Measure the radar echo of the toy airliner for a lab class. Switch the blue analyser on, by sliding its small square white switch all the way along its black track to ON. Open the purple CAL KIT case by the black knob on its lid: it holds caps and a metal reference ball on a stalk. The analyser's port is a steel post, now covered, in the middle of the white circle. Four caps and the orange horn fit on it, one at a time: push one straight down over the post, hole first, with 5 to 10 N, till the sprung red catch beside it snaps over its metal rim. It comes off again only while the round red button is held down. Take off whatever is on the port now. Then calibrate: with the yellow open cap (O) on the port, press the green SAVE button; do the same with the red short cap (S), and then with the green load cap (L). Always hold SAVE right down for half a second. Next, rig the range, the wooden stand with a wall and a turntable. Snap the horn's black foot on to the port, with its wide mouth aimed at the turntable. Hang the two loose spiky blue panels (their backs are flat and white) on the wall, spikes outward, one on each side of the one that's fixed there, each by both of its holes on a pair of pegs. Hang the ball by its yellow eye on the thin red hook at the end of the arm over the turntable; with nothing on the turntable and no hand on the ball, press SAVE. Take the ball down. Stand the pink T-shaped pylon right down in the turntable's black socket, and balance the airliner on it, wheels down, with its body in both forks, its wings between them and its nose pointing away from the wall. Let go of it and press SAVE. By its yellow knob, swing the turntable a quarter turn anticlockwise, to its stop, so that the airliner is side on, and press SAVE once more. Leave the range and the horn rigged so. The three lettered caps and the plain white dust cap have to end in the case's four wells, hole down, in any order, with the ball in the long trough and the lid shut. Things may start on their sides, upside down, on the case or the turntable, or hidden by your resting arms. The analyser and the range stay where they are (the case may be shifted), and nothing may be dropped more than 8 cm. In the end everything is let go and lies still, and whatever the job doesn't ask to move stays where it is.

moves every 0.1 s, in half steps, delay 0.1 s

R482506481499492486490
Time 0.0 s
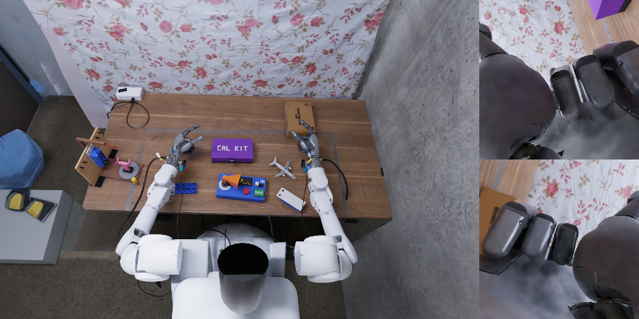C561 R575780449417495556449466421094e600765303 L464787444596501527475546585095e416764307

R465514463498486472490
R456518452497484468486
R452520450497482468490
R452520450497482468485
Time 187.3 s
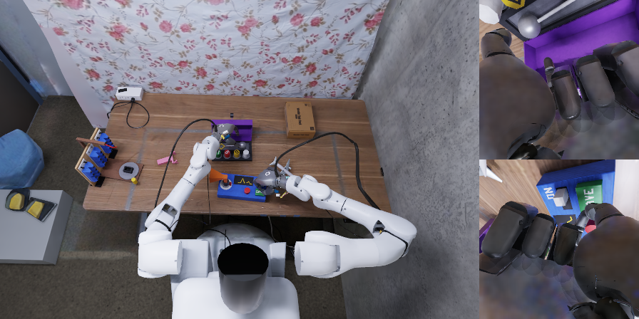C561 R534807382500600500553500415000e631723309 L507806448526597500487503599055e438762330

L514512505
L512512505502498500500
L512510505
L510508501
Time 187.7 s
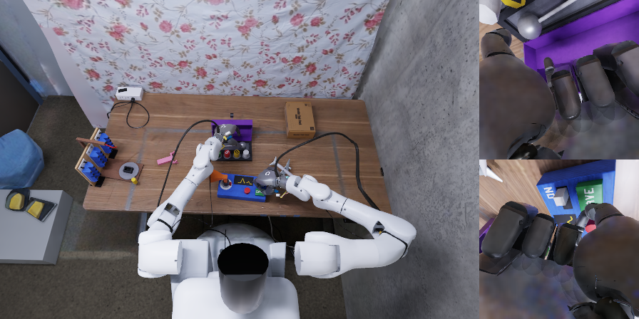C561 R534807382500600500553500415000e631724308 L509808449525597502486502599055e440762330

L504506500
hold
hold
hold
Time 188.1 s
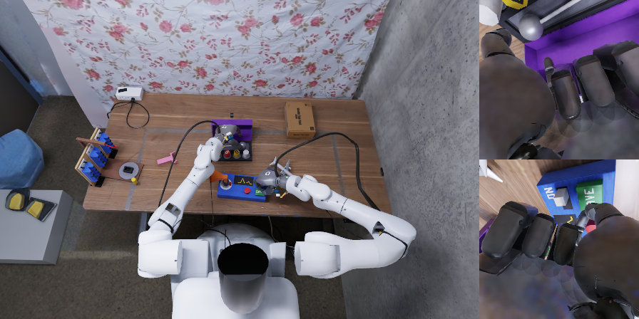C561 R534807382500600500553500415000e631724308 L510809449525597502486502599055e441762331

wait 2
L508524505499498506500
L513548513495496510500
L517554509495498506500
L512546505
L506534501
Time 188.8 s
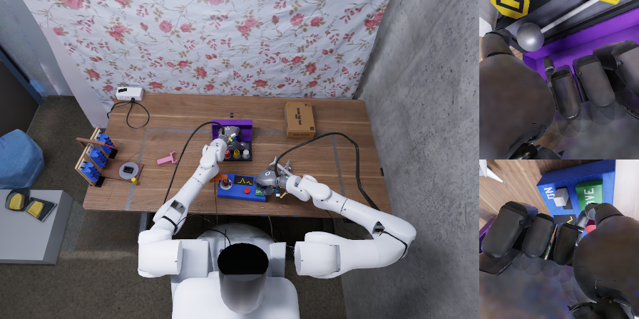C561 R534807382500600500553500415000e631724308 L512817451521598501484503599055e446761333

L506526498
L504512500500500500471
L504506496498500500471
L502502498500500500489
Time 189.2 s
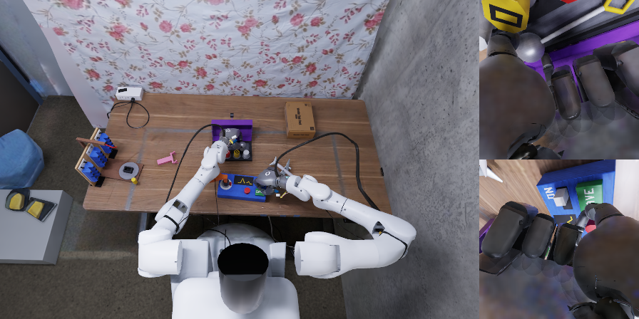C561 R534807382500600500553500415000e631724308 L513821451521598500484503599035e447761334

L500500498500500500495
L500500498500500500495
L500502498500500500495
L498502500500500500470
hold
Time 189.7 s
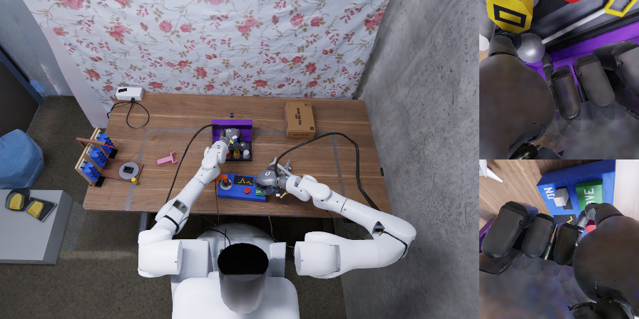C561 R534807382500600500553500415000e631724308 L513821451521598500484503599033e447761334

hold
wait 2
L496482498
L496464498
L496450500
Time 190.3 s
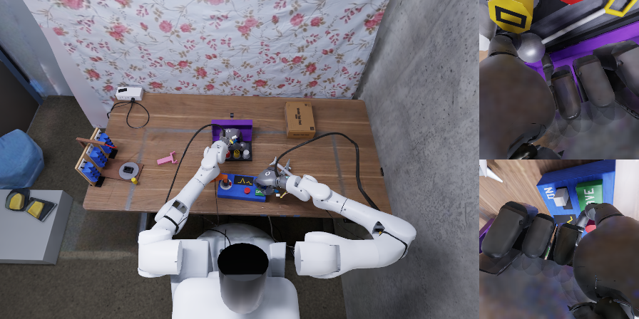C561 R534807382500600500553500415000e631724308 L513819451520598500485504599033e446761333

L496448500
L496468500
L498486502
hold
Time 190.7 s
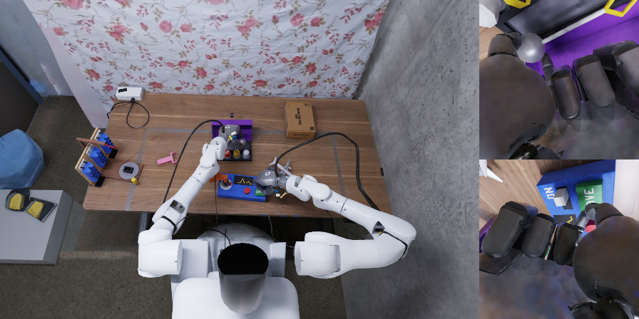C561 R534807382500600500553500415000e631724308 L512812451521598500485503599033e444761333

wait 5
L473490490499502510490
L446478482500506522490
L436470483502508526490
L438470481504508524490
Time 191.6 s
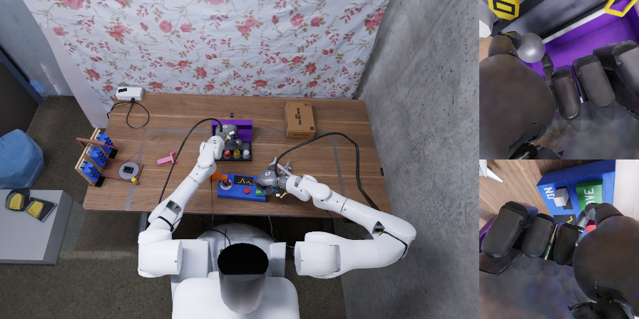C561 R534807382500600500553500415000e631724308 L505810448511599499486502599033e440761333

L438468481504508524490
L436472479504508526490
L436474477502508526490
L436474477502508524490
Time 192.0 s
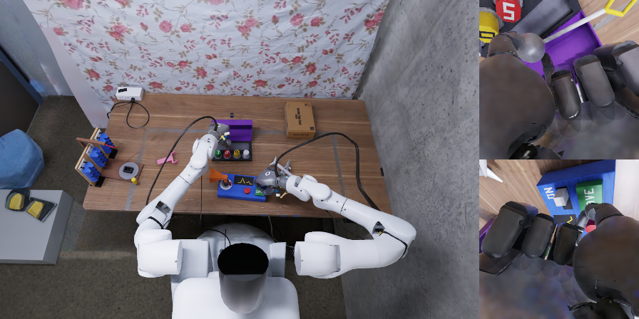C561 R534807382500600500553500415000e631724308 L492804444494600501491499600033e430759331

L434472479504508524490
L459482487503506516490
L461486485503504516490
L448484478502506522490
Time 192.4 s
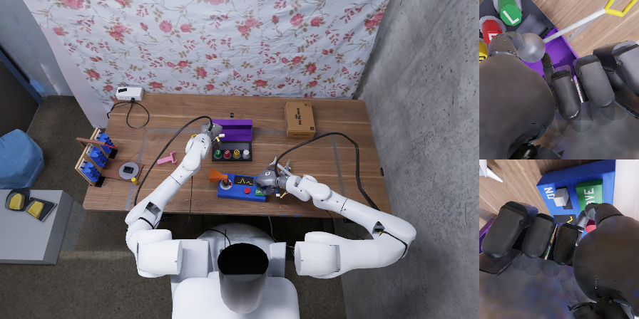C561 R534807382500600500553500415000e631724308 L481800441480598503495496600033e421756330

L434478477502506526490
L459486485501504516490
L459486485503504516490
L446484478504506520490
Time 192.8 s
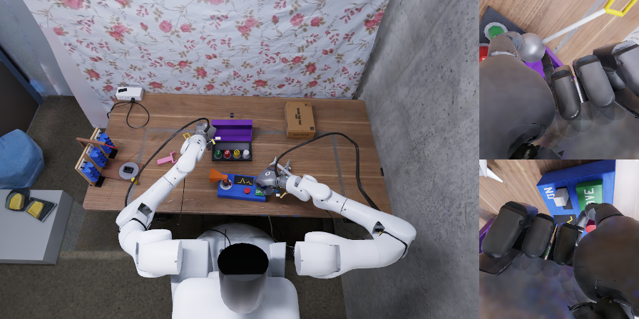C561 R534807382500600500553500415000e631724308 L471796437467594505499494600033e415753328

L430482476504506524490
L455488486501504516490
L455490486501504518490
L444486481504504522490
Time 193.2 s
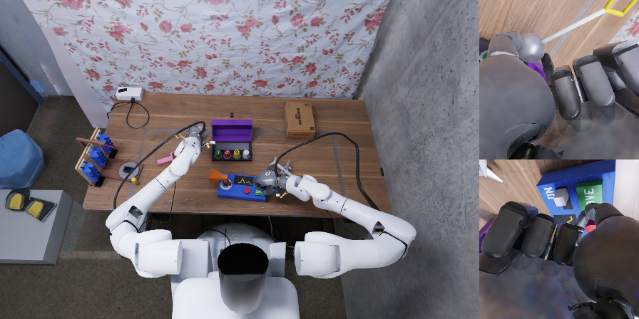C561 R534807382500600500553500415000e631724308 L461794434457590508502493600033e409750325

L430484476504504526490
L456492482501504516490
L454494484503504516490
L442490481504504520490
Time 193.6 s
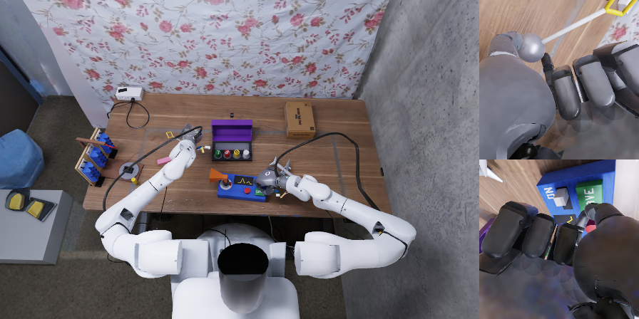C561 R534807382500600500553500415000e631724308 L450791430444582511507491599033e401746321

L428490476504504526490e458462473
L454492484503502516490
L456498482503504518490
L444496479504504522490
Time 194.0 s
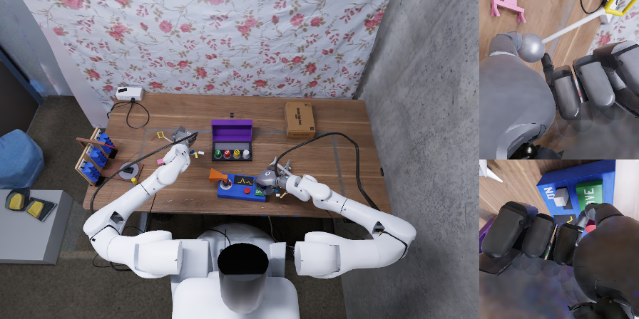C561 R534807382500600500553500415000e631724308 L439789427434573515510489599033e395740316

L430498474502504526490
L430498474504504526490
L430498474506504528490
L434502473504504526490
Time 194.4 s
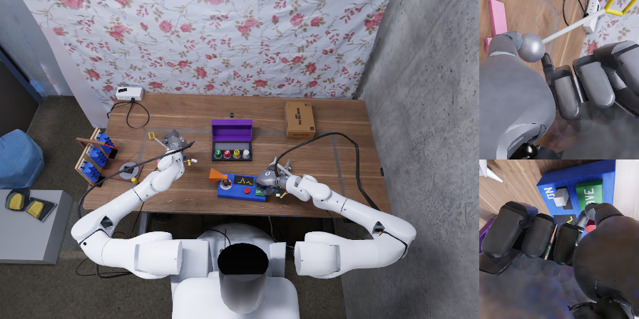C561 R534807382500600500553500415000e631724308 L428788423424562519514487598033e390735311

L433506471504504526490
L429506472506504528490
L435510471504502524490
L435514471504502526490e489486465
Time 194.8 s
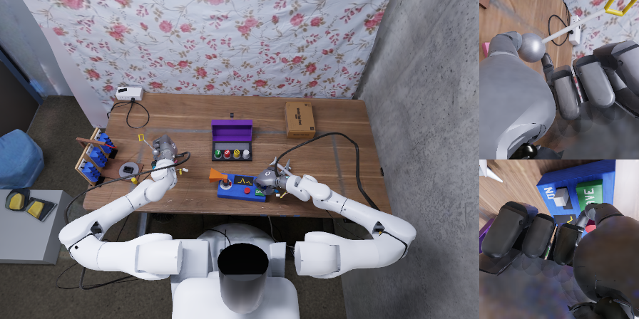C561 R534807382500600500553500415000e631724308 L413787418414544524520485597033e385727304

L433514471506504528490e491490463
L438518473504502524490
L438518473504502524490
L440514479506502524490
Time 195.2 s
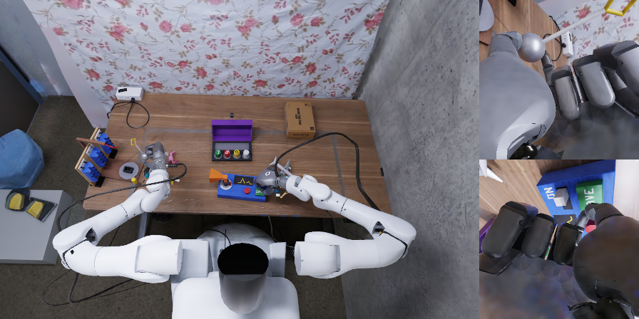C561 R534807382500600500553500415000e631724308 L401788414408527528525484596033e384725298

L444520477504502522490
L462518481501500514490
L469512489501500508490e500508480
L470506497500500506490e502510480
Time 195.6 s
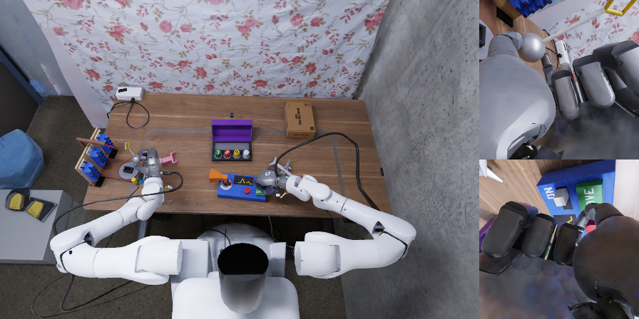C561 R534807382500600500553500415000e631724308 L392790411406515530528484595033e383723296

L470506497
L476504498500500504490
L480504500
L480502500500500504490
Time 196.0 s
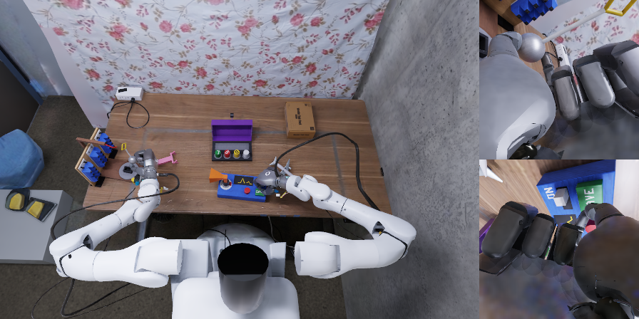C561 R534807382500600500553500415000e631724308 L388791410406512531529484595033e383724293

L480502500e503512484
L482502500500500504490e504516480
L484502497
L490504497
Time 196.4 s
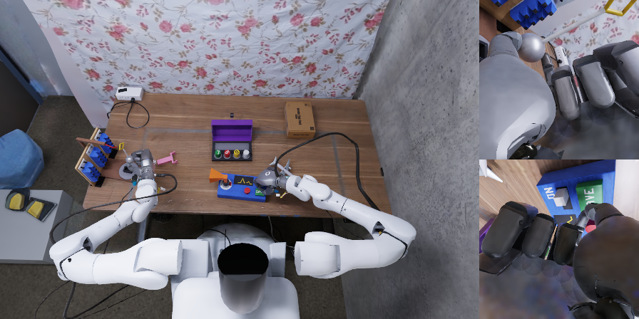C561 R534807382500600500553500415000e631724308 L385791410405510531529485594033e383725291

L496502498
hold
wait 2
L484500503500496500490
L470502504500492500490
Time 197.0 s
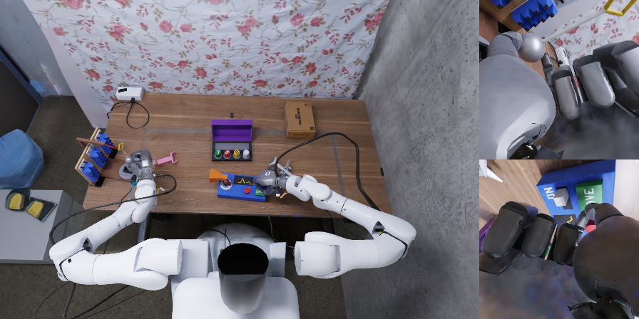C561 R534807382500600500553500415000e631724308 L384791410405510530529485595033e383726291

L468504507500492500490
L472508506e507526485
L476512506e508528481
L476514500
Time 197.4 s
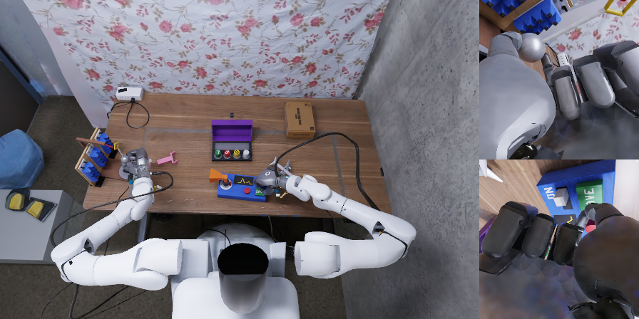C561 R534807382500600500553500415000e631724308 L378792411404510527526485595033e384728290

L484510499
L488510501
L490510503e509524485
L490512503e511528483
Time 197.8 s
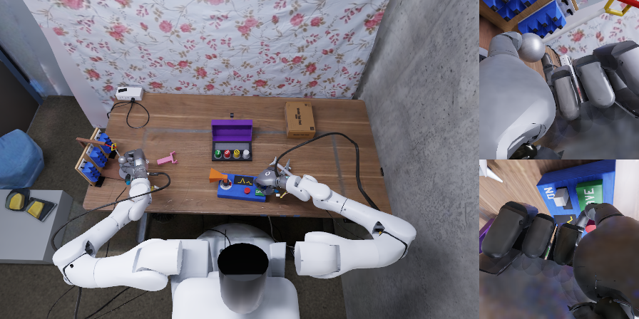C561 R534807382500600500553500415000e631724308 L375794412404510527525485596033e385730289

L492516499
L496516498
L500514500
L502508500
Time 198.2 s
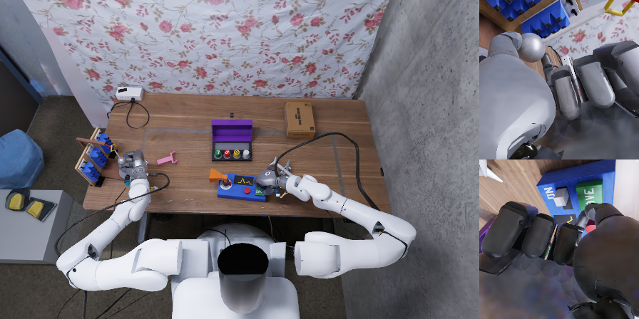C561 R534807382500600500553500415000e631724308 L374796412404509527525485596033e387734287

L502506500
L504506498
L504506498
L504506498
L504506498
L502506498
L502506500
L502504500
L502504498
L502504496
L501504494
L500502496500500500508
hold
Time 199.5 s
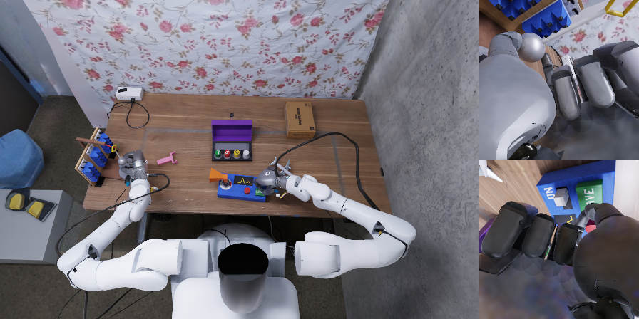C561 R534807382500600500553500415000e631724308 L374797412404510527525485596033e387735287

hold
hold
hold
L500498500500500500526
